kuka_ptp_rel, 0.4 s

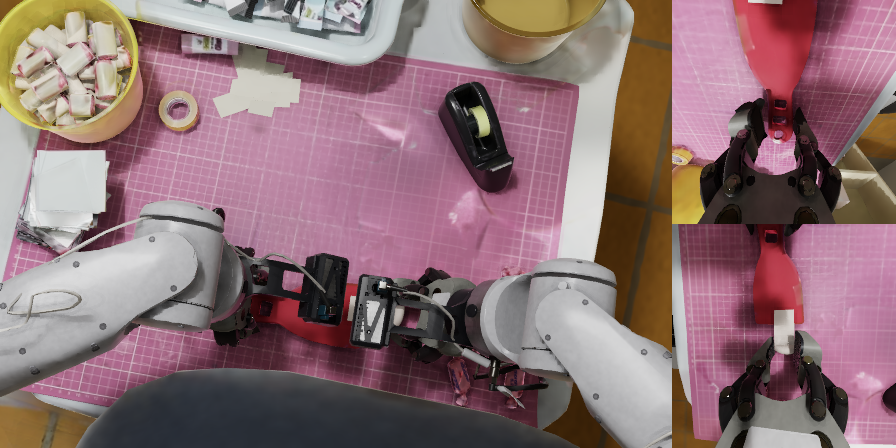R joints -53 -51 21 -91 -64 -39 29, 293 -29 22, -5 61 -79, 100 9 1, 26. L joints 68 -55 -36 -104 63 -33 -70, 265 121 24, 1 -19 -98, -99 -11 1, 36. Camera 190 8 1052, 18 4 -98, 23 -97 0

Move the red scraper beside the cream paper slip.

R: PTP_REL {A1 1.04, A2 0.16, A3 -1.63, A4 0.33, A5 0.60, A6 0.97, A7 -0.83}
R: GRIP(41.7)
L: PTP_REL {A1 -1.51, A2 0.82, A3 1.89, A4 0.05, A5 -0.74, A6 1.15, A7 0.74}
L: GRIP(0.0)
